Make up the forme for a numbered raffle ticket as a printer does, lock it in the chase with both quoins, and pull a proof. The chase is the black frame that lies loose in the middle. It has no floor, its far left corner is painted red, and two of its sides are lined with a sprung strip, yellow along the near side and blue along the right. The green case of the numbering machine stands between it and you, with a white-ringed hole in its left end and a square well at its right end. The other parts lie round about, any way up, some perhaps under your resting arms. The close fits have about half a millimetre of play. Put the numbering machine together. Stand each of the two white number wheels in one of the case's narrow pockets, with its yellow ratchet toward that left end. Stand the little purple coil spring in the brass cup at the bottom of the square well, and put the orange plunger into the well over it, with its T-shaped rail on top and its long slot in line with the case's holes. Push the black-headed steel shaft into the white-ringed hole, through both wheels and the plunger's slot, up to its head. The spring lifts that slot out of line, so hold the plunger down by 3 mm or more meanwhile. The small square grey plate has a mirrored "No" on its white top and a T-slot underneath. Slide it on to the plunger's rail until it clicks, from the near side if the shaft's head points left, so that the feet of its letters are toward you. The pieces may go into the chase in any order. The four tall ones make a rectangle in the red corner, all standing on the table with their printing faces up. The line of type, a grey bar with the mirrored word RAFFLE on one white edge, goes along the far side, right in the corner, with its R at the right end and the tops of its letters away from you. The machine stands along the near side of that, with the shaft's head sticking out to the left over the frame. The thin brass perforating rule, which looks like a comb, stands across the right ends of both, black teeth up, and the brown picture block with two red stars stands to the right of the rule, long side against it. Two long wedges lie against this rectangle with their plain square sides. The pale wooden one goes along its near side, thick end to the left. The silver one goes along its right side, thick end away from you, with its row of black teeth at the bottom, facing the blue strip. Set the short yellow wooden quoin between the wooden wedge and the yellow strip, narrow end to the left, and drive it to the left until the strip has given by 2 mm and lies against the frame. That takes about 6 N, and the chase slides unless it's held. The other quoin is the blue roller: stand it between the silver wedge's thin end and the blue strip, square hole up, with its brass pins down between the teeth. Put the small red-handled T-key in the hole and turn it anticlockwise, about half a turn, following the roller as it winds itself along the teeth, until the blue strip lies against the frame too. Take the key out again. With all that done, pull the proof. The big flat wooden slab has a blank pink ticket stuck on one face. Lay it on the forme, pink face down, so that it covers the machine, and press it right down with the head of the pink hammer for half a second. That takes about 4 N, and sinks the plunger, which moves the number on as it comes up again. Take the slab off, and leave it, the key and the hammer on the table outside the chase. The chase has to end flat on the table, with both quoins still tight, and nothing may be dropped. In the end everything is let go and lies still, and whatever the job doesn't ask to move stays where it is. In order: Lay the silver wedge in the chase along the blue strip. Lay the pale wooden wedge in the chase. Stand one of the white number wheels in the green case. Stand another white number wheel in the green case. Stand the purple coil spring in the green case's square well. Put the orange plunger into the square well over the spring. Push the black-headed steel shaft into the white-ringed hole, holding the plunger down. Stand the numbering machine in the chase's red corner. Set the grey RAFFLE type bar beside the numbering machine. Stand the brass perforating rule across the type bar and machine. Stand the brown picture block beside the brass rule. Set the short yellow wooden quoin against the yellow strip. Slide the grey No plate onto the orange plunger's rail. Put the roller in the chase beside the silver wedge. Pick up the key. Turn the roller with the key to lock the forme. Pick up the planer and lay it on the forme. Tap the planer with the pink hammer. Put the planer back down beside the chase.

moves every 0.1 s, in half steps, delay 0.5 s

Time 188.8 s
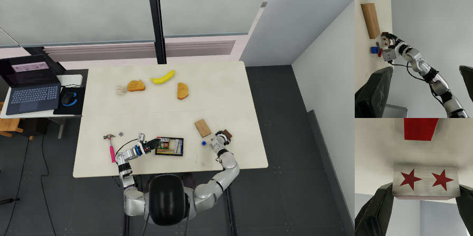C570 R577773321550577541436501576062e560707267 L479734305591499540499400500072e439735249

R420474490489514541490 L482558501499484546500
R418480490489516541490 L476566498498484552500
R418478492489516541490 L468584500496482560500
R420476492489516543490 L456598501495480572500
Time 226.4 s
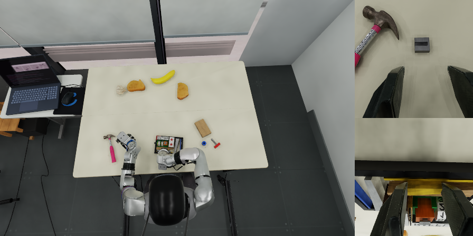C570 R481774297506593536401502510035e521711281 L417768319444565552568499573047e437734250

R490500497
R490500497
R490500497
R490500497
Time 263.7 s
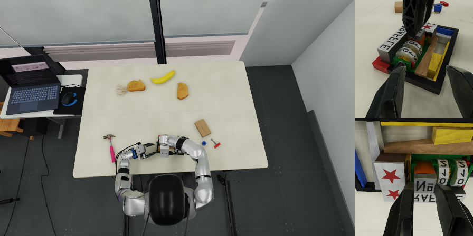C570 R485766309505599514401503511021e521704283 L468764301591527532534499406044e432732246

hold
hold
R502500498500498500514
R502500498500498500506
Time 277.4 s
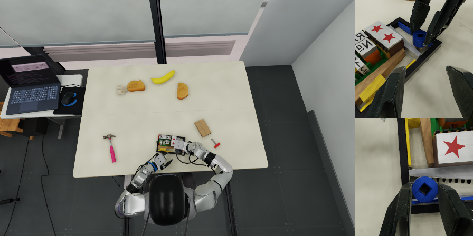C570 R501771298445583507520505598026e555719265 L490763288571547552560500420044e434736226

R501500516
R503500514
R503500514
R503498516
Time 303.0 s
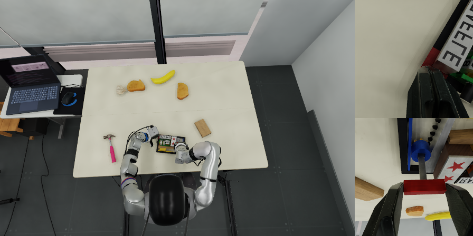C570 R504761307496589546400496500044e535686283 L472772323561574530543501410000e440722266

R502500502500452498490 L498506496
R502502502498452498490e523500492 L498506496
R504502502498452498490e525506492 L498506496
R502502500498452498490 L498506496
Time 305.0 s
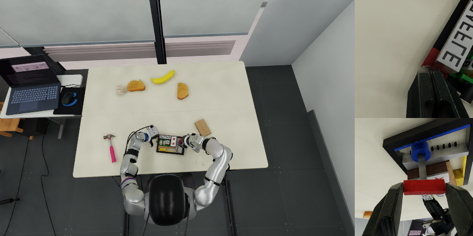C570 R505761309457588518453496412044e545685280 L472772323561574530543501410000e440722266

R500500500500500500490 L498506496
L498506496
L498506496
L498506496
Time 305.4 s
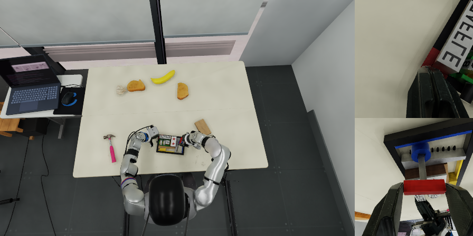C570 R505761310455589508472495404044e543686281 L472772323561574530543501410000e440722266

R500500504500486500490 L498506496
R499502508502470500490 L498506496
R499500510502458500490 L498506496
R501500508504456500490 L498506496
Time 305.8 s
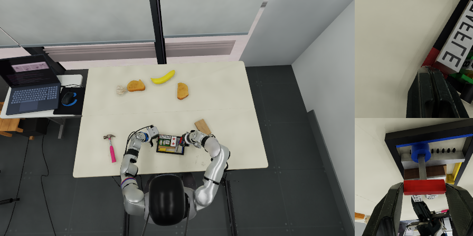C570 R505761310455589509472495404044e543687281 L472772323561574530543501410000e440722266

R500500500500500500490 L498506496
R500500500500500500490 L498506496
L498506496
L498506496
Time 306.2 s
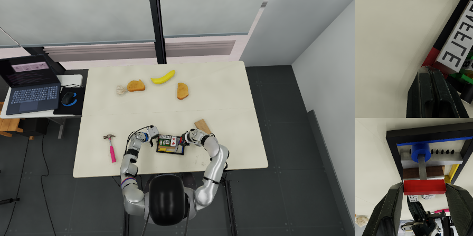C570 R505761310454589501486494401044e542688282 L472772323561574530543501410000e440722266

L498506496
R500500502502492500490 L498506496
R500500506504486500490 L498506496
R500500506504472500490 L498506496
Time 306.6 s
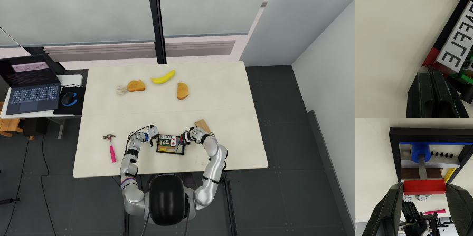C570 R505761311454589499492495400044e541689282 L472772323561574530543501410000e440722266

R499498508502462500490 L498506496
R501498508502462500490 L498506496
R500500500500500500490 L498506496
R500500500500500500490 L498506496
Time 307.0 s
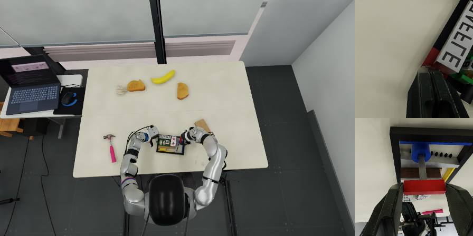C570 R505761311454589497497495400044e540690282 L472772323561574530543501410000e440722266

R498502496 L498506496
L498506496
L498506496
L498506496
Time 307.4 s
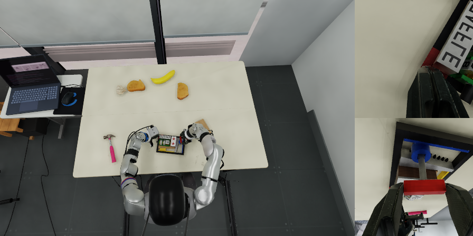C570 R505761311455588489514495401044e538693283 L472772323561574530543501410000e440722266

L498506496
R500498502500492500490 L498506496
R500498502500484500490 L498506496
R498500502500478500490 L498506496
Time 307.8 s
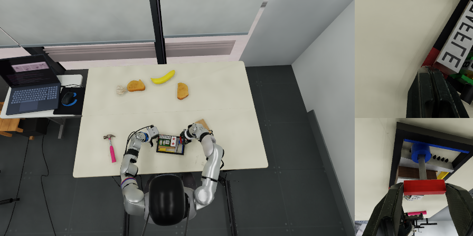C570 R505762311455589489514494401044e538693283 L472772323561574530543501410000e440722266

R498498502502476500490 L498506496
R500498504502478500490 L498506496
R498498502502478502490 L498506496
R496498502502486502490 L498506496
R498498500502492500490 L498506496
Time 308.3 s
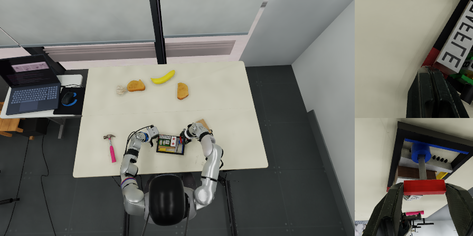C570 R505762311456588485520494402044e537695283 L472772323561574530543501410000e440722266

L498506496
L498506496
L498506496
R496500500 L498506496
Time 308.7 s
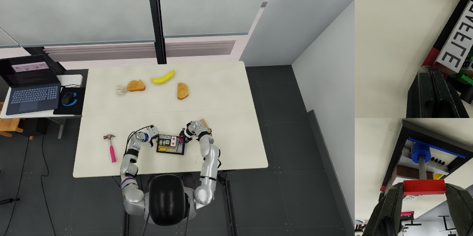C570 R505762312457588481530494405044e535698284 L472772323561574530543501410000e440722266

L498506496
L498506496
L498506496
L498506496
R498500500500510502490 L498506496
R498500500500520502490 L498506496
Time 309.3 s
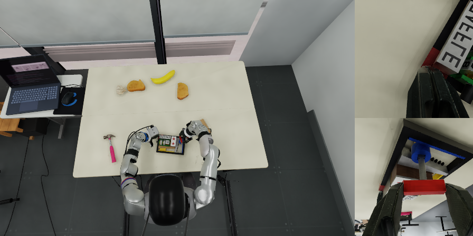C570 R505762312458589481531494405044e535698284 L472772323561574530543501410000e440722266

R498490498500518500490 L498506496
R500480500500512500490 L498506496
R500474500 L498506496
R502468504 L498506496
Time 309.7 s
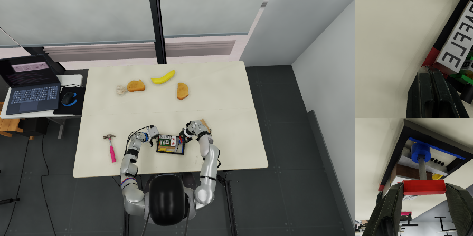C570 R505762312458589481531494405044e535697284 L472772323561574530543501410000e440722266

R503470508 L498506496
R503478508 L498506496
R503482510 L498506496
R503482510 L498506496
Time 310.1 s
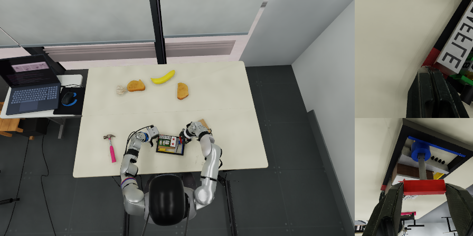C570 R505760310457589483525494403044e536694284 L472772323561574530543501410000e440722266

R503484510 L496506496
R503484510 L496506496
R501486510 L496506496
R499490508 L496506496
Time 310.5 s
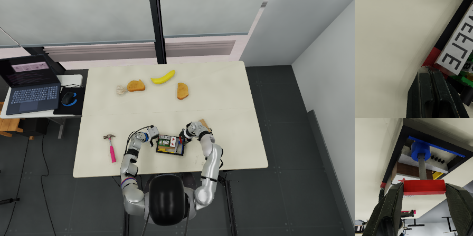C570 R505759310458589483525494403044e537692283 L472772323561574530543501410000e440722266

R500494506 L496506498
R498496506 L496506498
R498496504 L496506498
R498498504 L496506498
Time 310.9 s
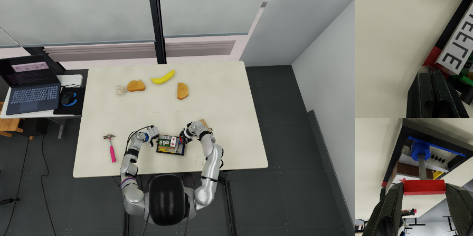C570 R505758311457589483524494403044e537692283 L472772323561574530543501410000e440722266

L496506498
L496506496
L498504498
R498504500 L498504498
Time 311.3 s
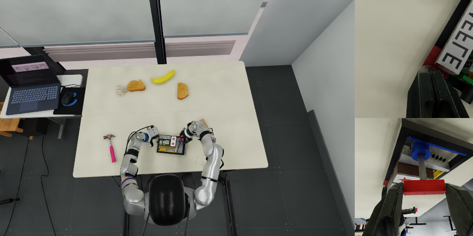C570 R505757311457589484524494403044e538691283 L472772323561574530543502410000e440723266

R498508500 L496506498
R498512500 L498504498
R498514500 L498504498
R500520496 L496506496
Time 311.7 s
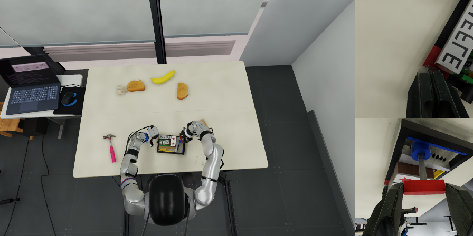C570 R505757311457589484523494403044e538691283 L472772323561574530542502409000e440722266

R509528493494500496490 L496506496
R509532491494500496490 L496504498
R509530491496500496490 L496504498
R509530489496502494490 L496506496
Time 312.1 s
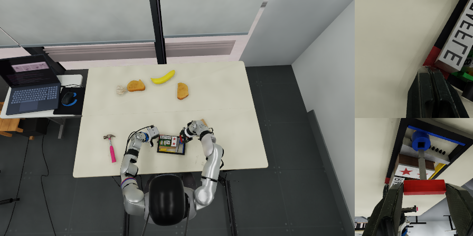C570 R504756312455588485525496403044e537692283 L472772323561573530542502409000e440722266

R509530489494502494490 L496506496
R511530487494500494490 L496506496
R513526489494500494490 L496506498
R511522489494502494490 L496506496
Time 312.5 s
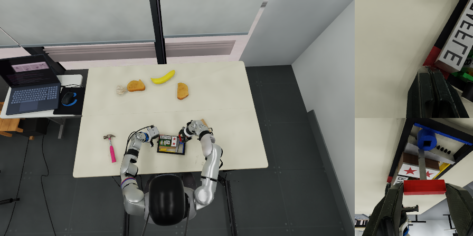C570 R504758313454588485525497403044e537693283 L472772323561573530542502409000e440723266

R511522487494502494490 L496506496
R511522487494502494490 L496506498
R511522485494500494490 L496506496
R511522487494500494490 L496506498
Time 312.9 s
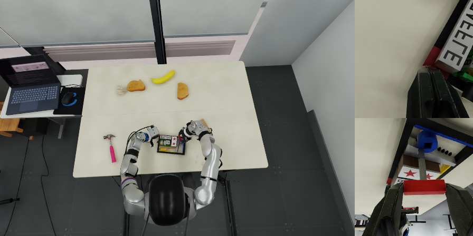C570 R504759313454588486525497403044e536694284 L472772323561573530543502410000e440723266

R509520487494500494490 L496504498
R507504488492502501490 L497494490
R505490490489502507490 L497484482
R500470494488504521490 L499454482
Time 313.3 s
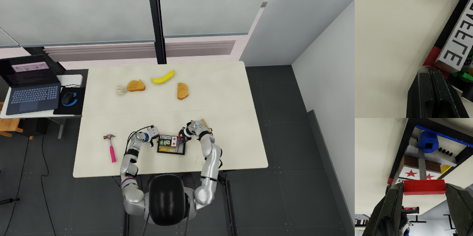C570 R504759313454588486524497403044e536694284 L472772323561573530542502409000e440723266

R494452506491506535490 L512420495504502494500
R485452511493510538490 L514400503505502492500
R477458512496514534490 L514400501503502492500
R477464512496514530490 L512406503502502494500
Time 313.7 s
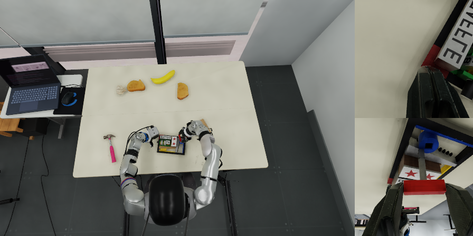C570 R504759312454587483525495403044e537695283 L470774320558576529544500410000e438722265

R473462514496520532490 L504420506504502494500
R467460518496524534490 L497436508504502494500
R466460522496528534490 L497486508505502492500
R470464522494528532490 L501530508504502494500
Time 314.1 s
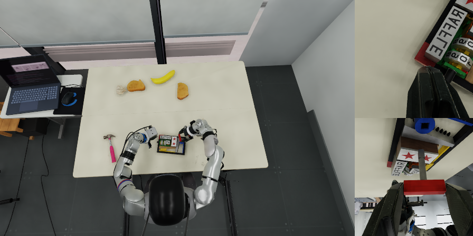C570 R502751313437576483521495402044e540696282 L470762319557577529544501410000e433720263

R477472518494524526490 L501544510504502494500
R480470521494528526490 L497542510
R480466525492532528490 L497538510506500498500
R482462529490534531490 L499522510506500498500
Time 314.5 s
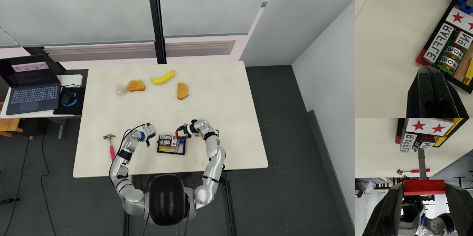C570 R497744316422562490509495401044e542696282 L469754319558576529544500410000e431718264

R484462533490536531490 L501502510506502498500
R490464533488536531490 L501490508506502498500
R495464536488538531490 L505488508504502496500
R500466534486536531490 L505486508504502496500
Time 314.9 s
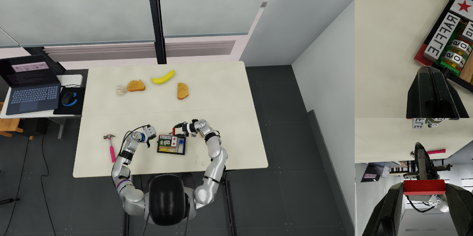C570 R494739320413550502494493400044e544696281 L469764319560575528544498410000e432720263

R504468534486538529490 L505486508
R508470535484538529490 L503488508
R510472535484536529490 L504490506
R516476535484536529490 L502494504
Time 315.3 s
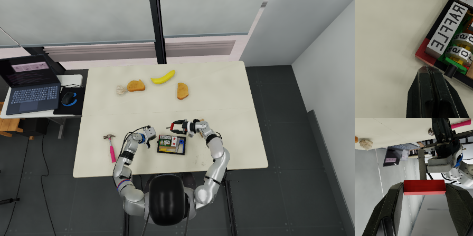C570 R492733325408535518475484404044e547696280 L468766319559575528544499410000e433721263

R520478533482536527490
R524482532480536527490
R526484532480536527490
R530490530480536527490
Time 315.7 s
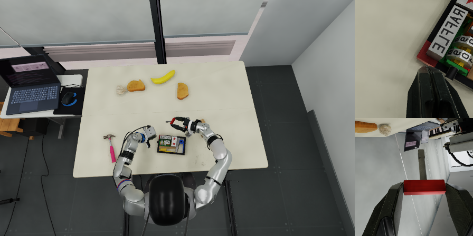C570 R493728332410523537457472414044e549696278 L469765320560574529544500410000e433721263

R532492528478536527490
R534494524478536527490
R537498523478536525490
R539502521478534525490
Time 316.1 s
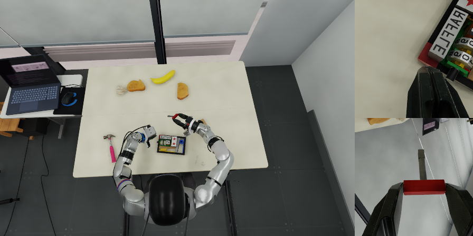C570 R497726338418515554445456429044e552697277 L469764320560574529544500410000e433721263

R537506519476534524490
R539510515476534524490
R539512513474532524490
R541516509474532524490
